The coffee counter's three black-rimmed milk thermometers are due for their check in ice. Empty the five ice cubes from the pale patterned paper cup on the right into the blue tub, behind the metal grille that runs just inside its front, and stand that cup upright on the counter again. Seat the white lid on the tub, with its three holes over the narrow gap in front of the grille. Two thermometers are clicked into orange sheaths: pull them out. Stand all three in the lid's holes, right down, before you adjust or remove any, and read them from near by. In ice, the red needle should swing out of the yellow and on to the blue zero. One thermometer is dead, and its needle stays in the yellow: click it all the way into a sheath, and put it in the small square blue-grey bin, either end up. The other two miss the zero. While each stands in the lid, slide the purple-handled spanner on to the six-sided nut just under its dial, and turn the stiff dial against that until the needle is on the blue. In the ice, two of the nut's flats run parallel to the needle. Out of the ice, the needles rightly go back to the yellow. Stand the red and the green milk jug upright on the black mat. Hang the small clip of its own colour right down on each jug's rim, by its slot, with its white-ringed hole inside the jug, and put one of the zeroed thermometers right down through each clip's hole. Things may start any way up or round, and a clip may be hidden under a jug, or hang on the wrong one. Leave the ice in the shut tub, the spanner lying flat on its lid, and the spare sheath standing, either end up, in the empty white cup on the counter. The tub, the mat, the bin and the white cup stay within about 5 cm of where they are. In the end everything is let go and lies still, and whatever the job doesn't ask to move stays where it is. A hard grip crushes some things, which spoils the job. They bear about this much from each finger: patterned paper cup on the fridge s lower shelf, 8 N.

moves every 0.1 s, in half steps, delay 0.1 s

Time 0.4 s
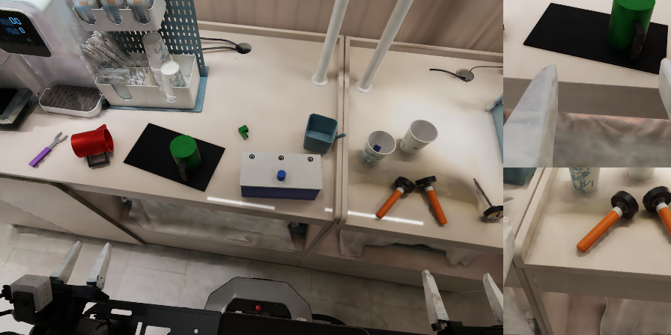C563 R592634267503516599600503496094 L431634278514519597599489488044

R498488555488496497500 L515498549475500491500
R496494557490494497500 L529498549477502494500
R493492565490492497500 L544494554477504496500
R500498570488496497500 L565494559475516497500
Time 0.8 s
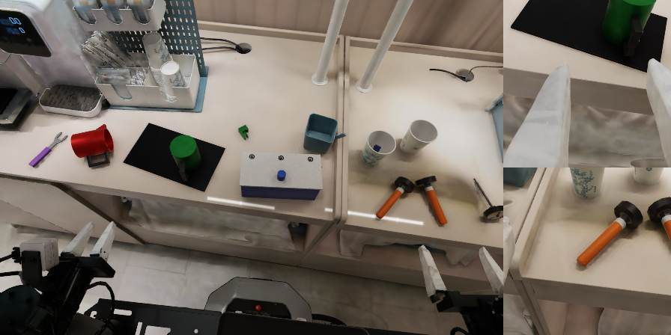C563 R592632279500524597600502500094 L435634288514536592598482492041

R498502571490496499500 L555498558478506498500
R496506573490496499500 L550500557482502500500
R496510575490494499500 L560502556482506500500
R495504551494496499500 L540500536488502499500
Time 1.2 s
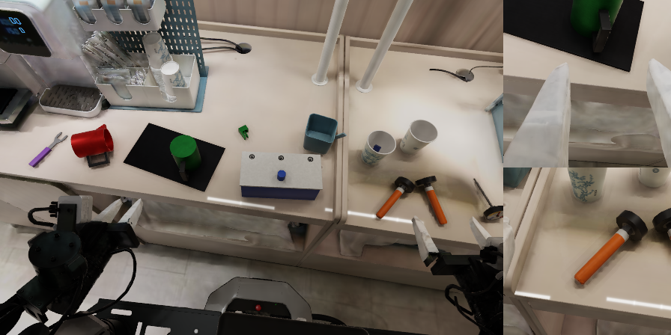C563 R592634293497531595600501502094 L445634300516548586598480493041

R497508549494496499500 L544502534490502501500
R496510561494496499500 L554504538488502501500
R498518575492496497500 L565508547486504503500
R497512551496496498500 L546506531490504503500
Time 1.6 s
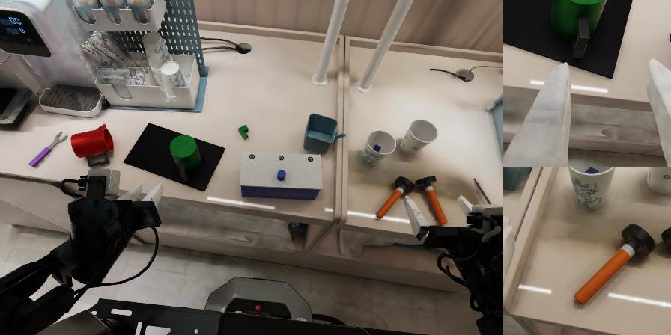C563 R592636303496536593600501504094 L452634306515554583598481495041

R497514549496496498500 L547504529492502501500
R496518559496496498500 L558504532492500501500
R496526571494496499500 L571510539490504503500
R497518547 L551510525492504503500
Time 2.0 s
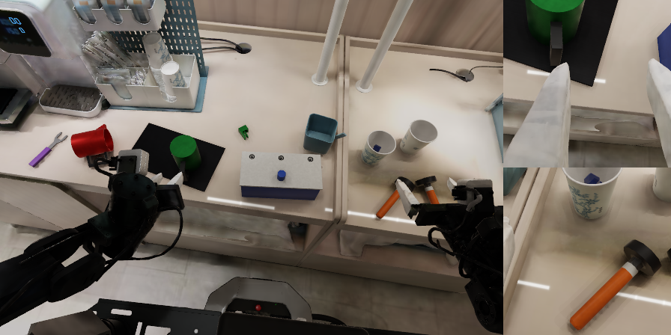C563 R592640314495540592600500505094 L461636313514559579598482496041

R497518547498496500500 L551508523494502503500
R496522557496496498500 L561508526494502503500
R495534567494496499500 L576514532492502505500
R495522545 L552512521494502503500
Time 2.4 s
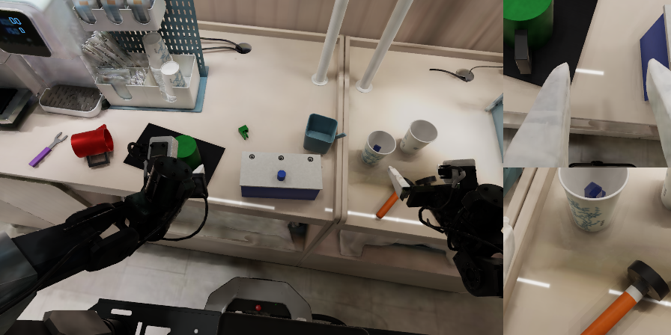C563 R592646326493544590600500507094 L473639319512564576599486497041

R497524543496496498500 L554510516496504502500
R496528555496496498500 L562510517494502503500
R495540565494496499500 L579516522494502505500
R494532541 L556516512496502504500
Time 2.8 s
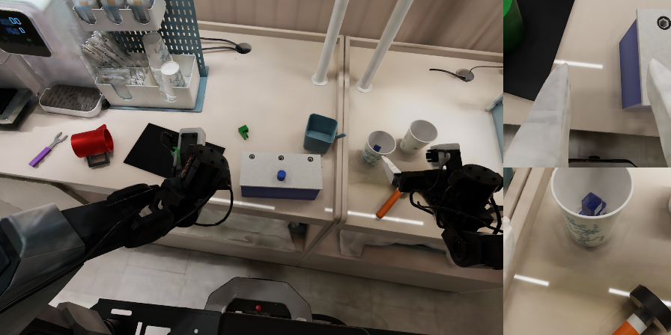C563 R592653336492547588600500509094 L483641324510567574599488497041

R494528541496496500500 L557514508496502502500
R493532551 L565512509496502504500
R494542561496496498500 L582516513496504504500
R496532539496496498500 L557518506496502504500
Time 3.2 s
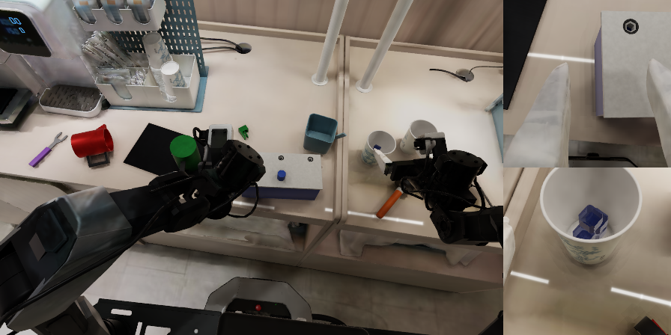C563 R592661345491550586599501510094 L495645326508569572600492497041

R494506519 L557516502496502504500
R495492507 L566514499496502504500
R496492502 L579516502498504502500
R496494502 L558518498
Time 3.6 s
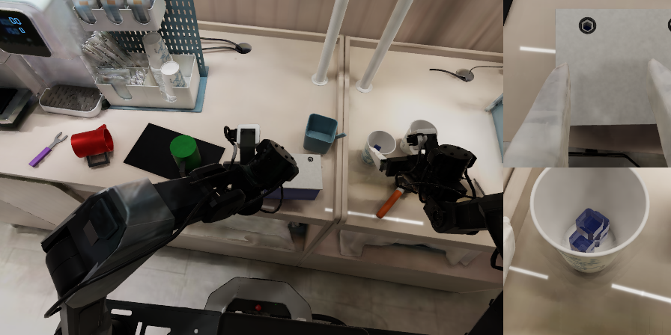C563 R591663347490551586599501511094 L506648327506571570600495497041

R496494502 L546514495498502504500
R496494500 L541508492
R496496500 L543506491500502502500
R496496500 L535510492
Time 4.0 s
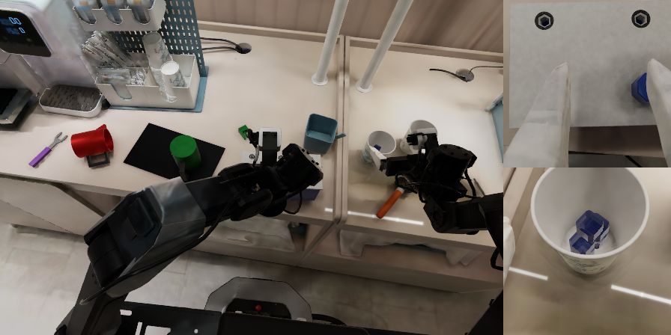C563 R591662347490550586599501511094 L513651327503572570600499496041

L529508493
L525504493500502500500
L523502493
L521502494500502500500
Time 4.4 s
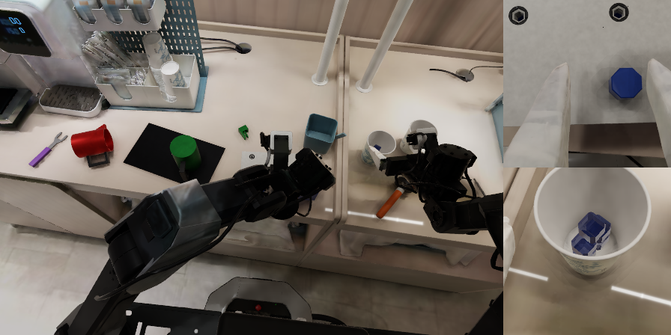C563 R591662347490550586599500511094 L517652326503572570600499496041

L519502494
L521502494498502502500
L515502494
L512500495
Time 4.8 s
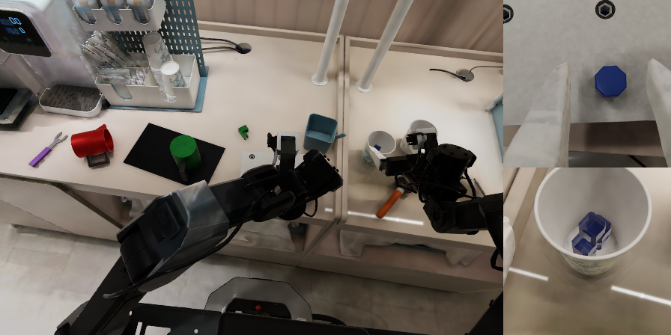C563 R591662347490550586599500512094 L519653326502572569600501495041

L506498495
L506496495
L506498495
L506498495
L504498496
L502498498
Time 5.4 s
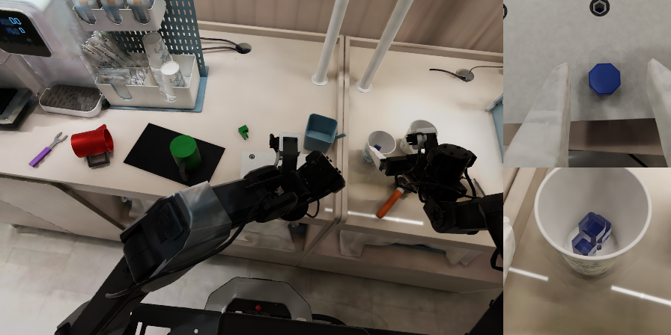C563 R591662347490550586599500512094 L520653325503572569600501495041

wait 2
R498528504498496500500
R497552508498492500500
R501550506
R501542508498498500500
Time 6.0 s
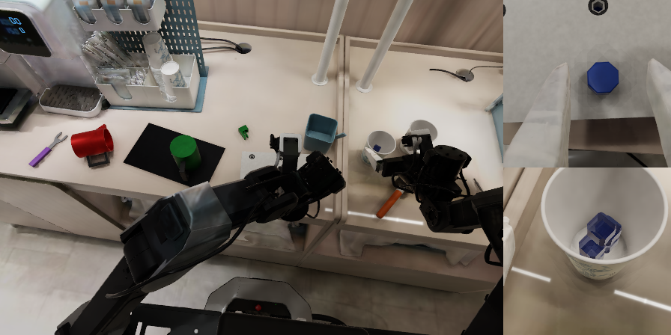C563 R589668348486551585599501516094 L520653325503572569600501495041

R500528514502496500500
R500526516
R502526516
R500516516
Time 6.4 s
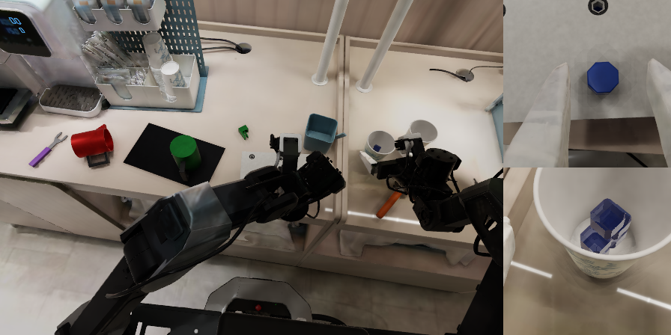C563 R589673351484551585598501518094 L520653325503572569600501495041

R500510516
R500508514
R501510514500500500495
R500510514500500500495
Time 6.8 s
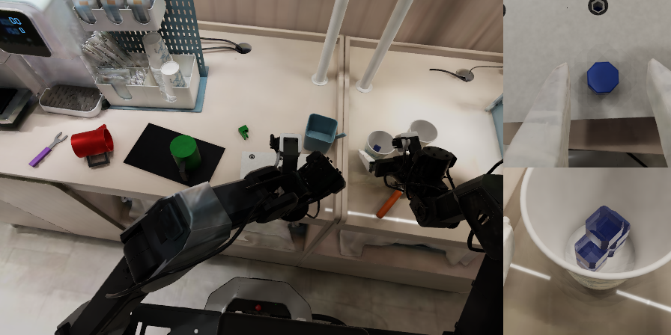C563 R589674354484550585598500518091 L520653325503572569600501495041

R499510512500502500495
R499508506498500500495
R500504502498500500495
R502502502500502500495
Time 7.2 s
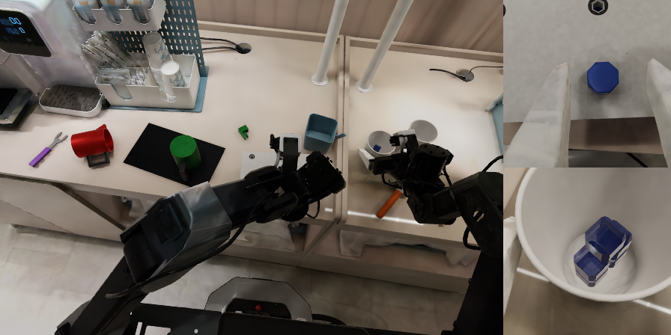C563 R588676355484550585598500518084 L520653325503572569600501495041

R502502500500502500495
R502502500500500500495
R502502500500500500495
R502502500500500500495
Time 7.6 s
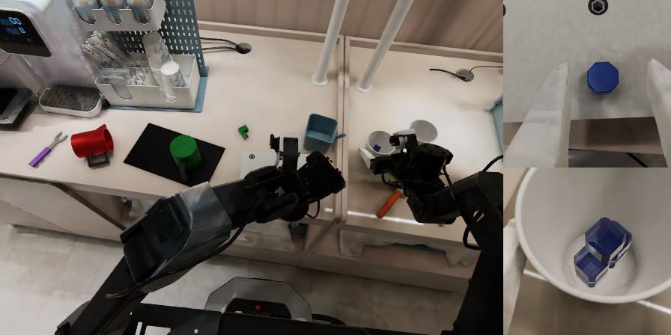C563 R588676355484551585598500518077 L520653325503572569600501495041

R502502500500500500495
hold
hold
hold
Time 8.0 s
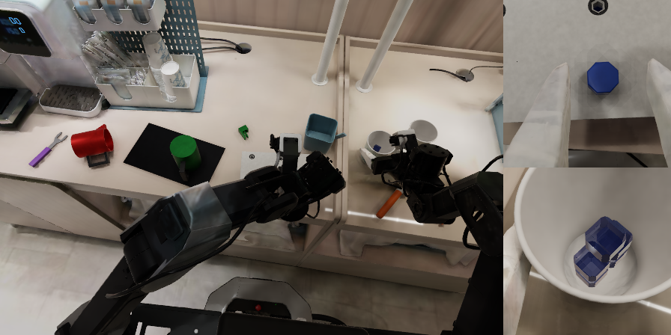C563 R588676355484550585598500518073 L520653325503572569600501495041

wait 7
R500500500500500500495
R500500500500500500495
hold
hold
hold
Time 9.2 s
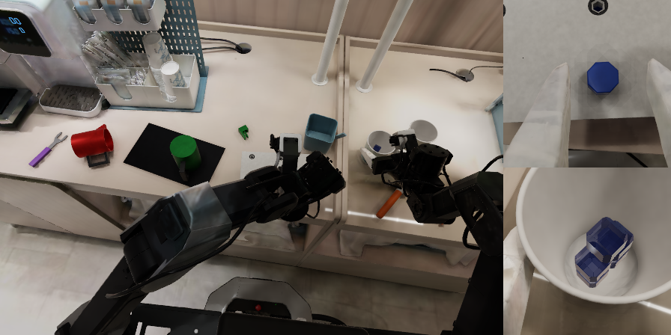C563 R588676355484550585598500518069 L520653325503572569600501495041

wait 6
R500500500500500500495
R500500500500500500495
R500500500500500500495
R500500500500500500508
hold
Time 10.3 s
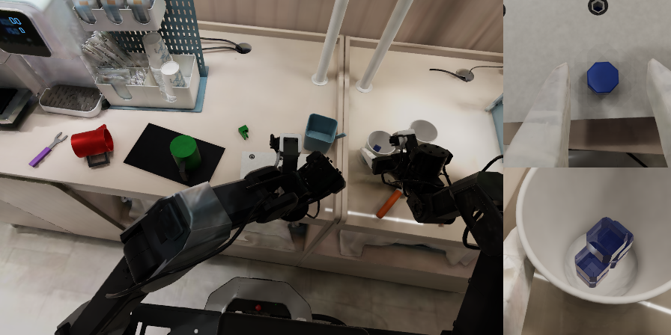C563 R588676355484550585598500518068 L520653325503572569600501495041

hold
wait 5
L500530500500498498500
L500560498
L496554496
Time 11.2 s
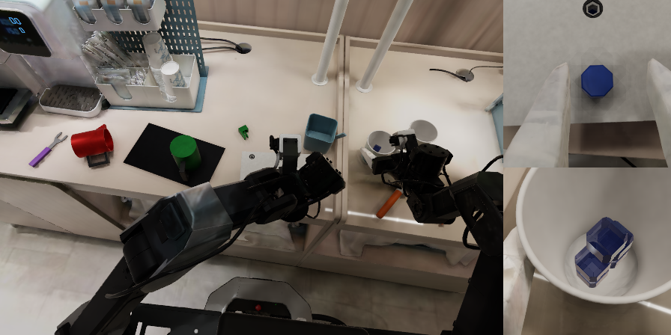C563 R588676355484550585598500518068 L521657326504571570600498496041

L495546507
L498540520
L498526516500500500460
L491518509498500502460
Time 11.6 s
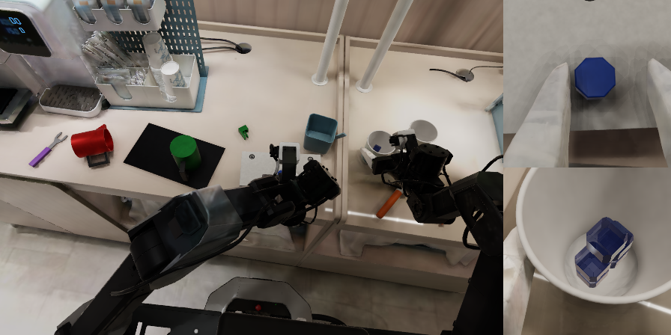C563 R588676355484550585598500518068 L521664327504572570600499496026

L494506503498500502474
L498504502498500502481
L498504502498500500481
L496504502498500500481
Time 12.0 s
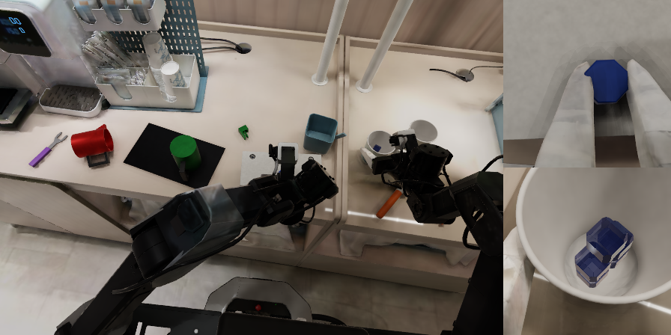C563 R588676355484550585598500518068 L521664327503572569600500495020

L498488502
L498472502
L498454500
L502438502
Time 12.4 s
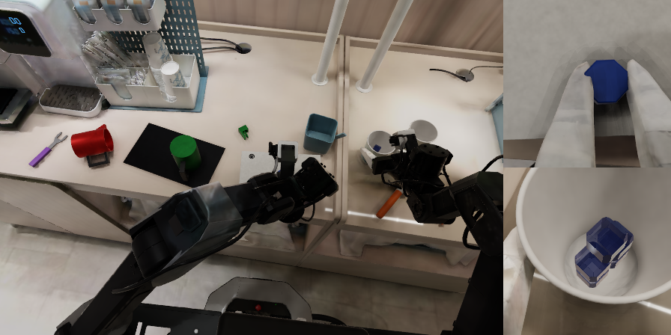C563 R588676355484550585598500518068 L520663327503574567600501495020

R494470497498502502500 L478436498506508495490
R485442496 L453444497507516493490
R486434498500502502500 L441458496504512498490
R470432497501504506500 L436464499502512498490
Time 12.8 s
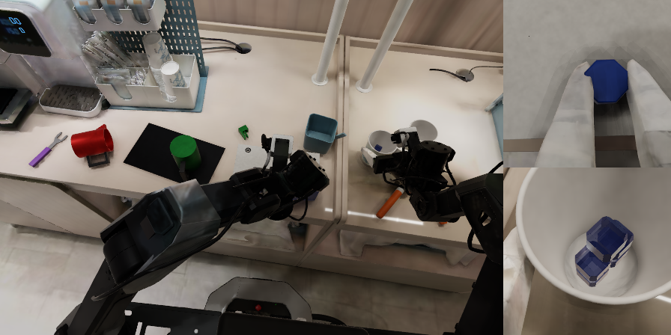C563 R587671354485553584599502517068 L515655326508573567599501487020

R459442488493506511500 L435466497504518498490
R446440486493504511500 L425460496504516496490
R444440486495506511500 L425458496504516496490
R438446483493508511500 L425458498506518495490
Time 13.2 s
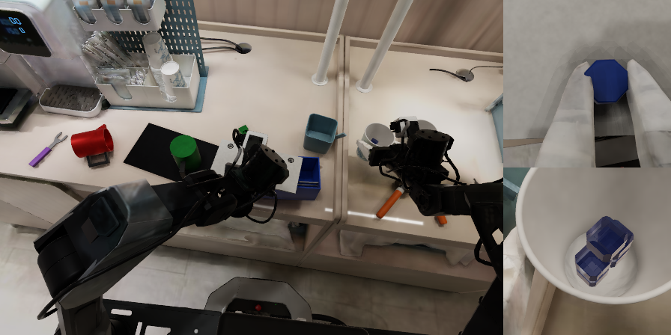C563 R578660351485556581599511511068 L500651324519574564596501471020

R436454481489508513500 L425460498506518495490
R455464489495502509500 L448468500504510498490
R455468489495504509500 L448468502504510498490
R446474482489510513500 L441468498504518498490
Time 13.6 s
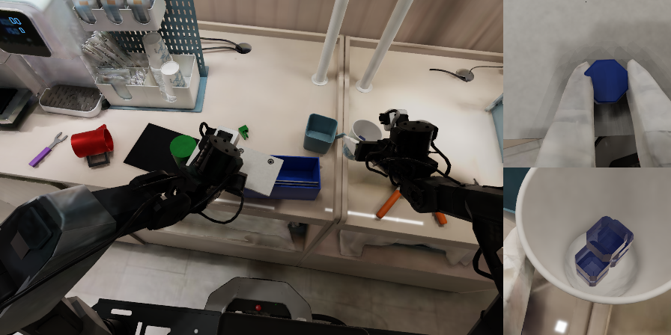C563 R569654348485561578598519504068 L490647323528574561591500458020

R429468477489506513500 L422462500506516495490
R448472485497502508500 L446466504506508495490
R450478487495504509500 L446472506506508497490
R442488480489510513500 L438476501504518498490
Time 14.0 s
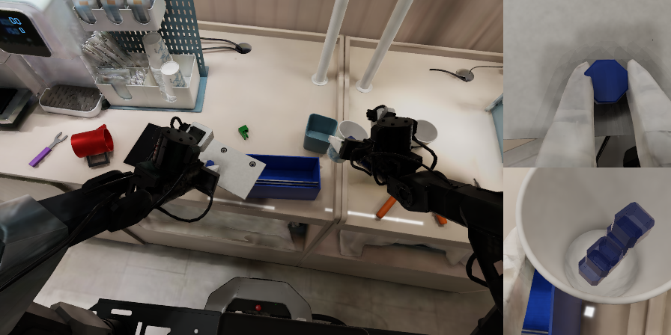C563 R558651344484565574596527497068 L479643322536574557585499447020

R427486478488508515500 L420472503504516498490
R446490484493502509500 L442474506504508498490
R450492485493504509500 L445480510504508498490
R442496480489510513500 L437484511504518500490
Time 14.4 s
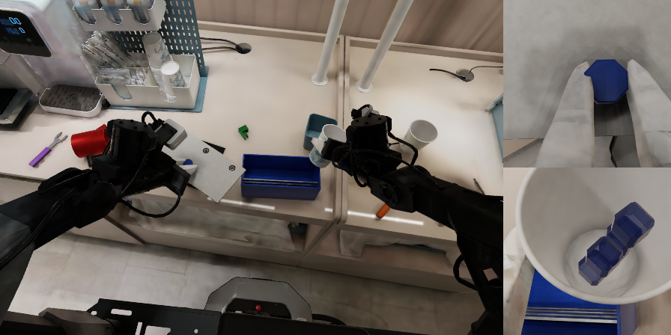C563 R547650340482569570593535489068 L467641321544574551577498437020

R425494476488508515500 L420482519506516499490
R446496484493504509500 L445482516506508497490
R450498485493504509500 L450494519504506500490
R442500480489510513500 L446504520502518500490
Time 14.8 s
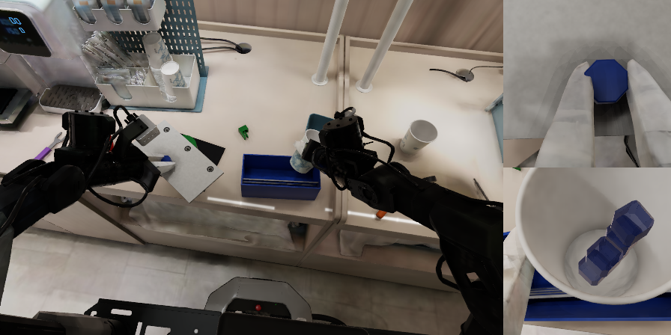C563 R535650337480572566588542481068 L456639323551572547569499428020

R429498477488508515500 L429510528500516500490
R448496483493502509500 L450506523500506500490
R452498485493504509500 L455512527502506500490
R440500480489510513500 L453518529504516500490
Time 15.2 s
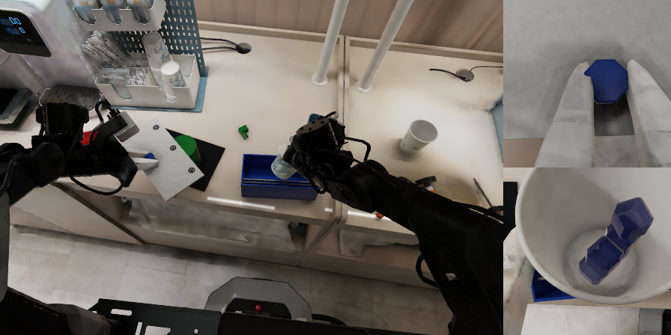C563 R524651333477575562583548472068 L446642326556572541560499420020

R427500476488510515500 L438528537500514500490
R446500482493504509500 L457522527498508498490
R461500488493502509500 L463522530500506498490
R460500486490506515500 L460528537502514500490
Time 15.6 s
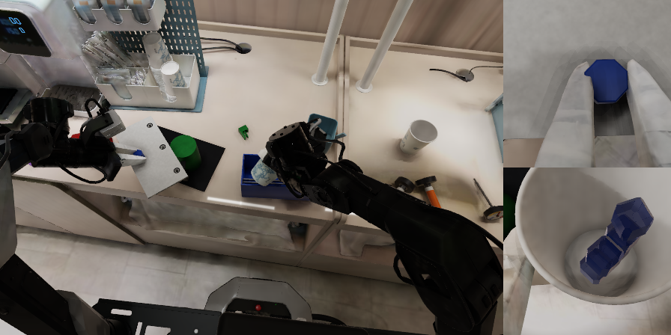C563 R513652329474578557577552464068 L437647331560572536553498415020

R452502485488506517500 L450538544502514500490
R462500488493502511500 L465532532498506500490
R483498494495500511500 L471532531498506500490
R496500498492500517500 L468532538504512500490
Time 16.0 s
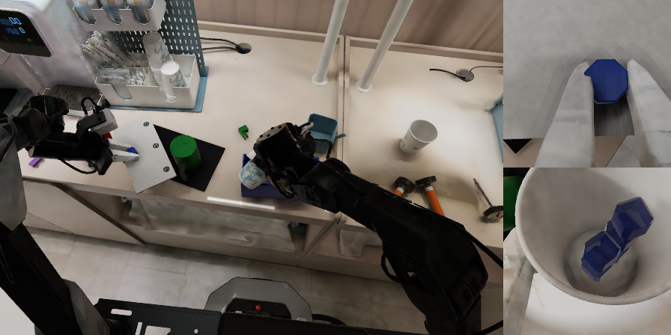C563 R506653326468579552571557459068 L430654338562572530545498411020

R500498502492502519500 L461546546502512500490
R505496506495504513500 L471538531
R504498504495502513500 L479536532500506500490
R502500502492500519500 L478536539504510500490
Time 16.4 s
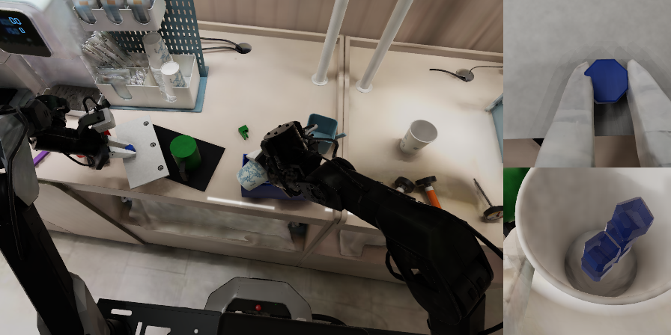C563 R505654326459578548565562455068 L424663344565572525539498408020

R506500503492502521500 L473546547502508500490
R509502505492502521500 L478558535498506500490
R506502503492500519500 L487552526
R509502505492502515500 L490540517
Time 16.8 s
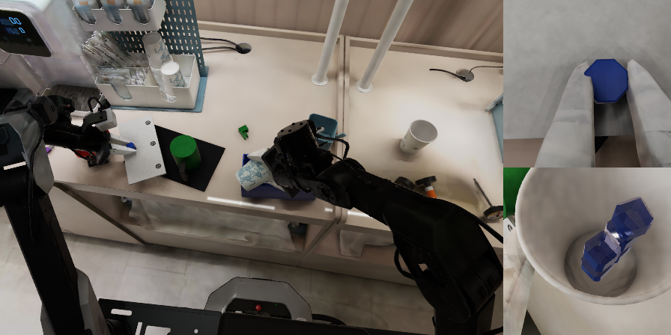C563 R506655326448574543555567450068 L420674351566572522534497406020

R506498503495502511500 L491524513502502500490
R504498504495500513500 L495520509
R502498502495500513500 L498518504
R507500505495502511500 L500516502
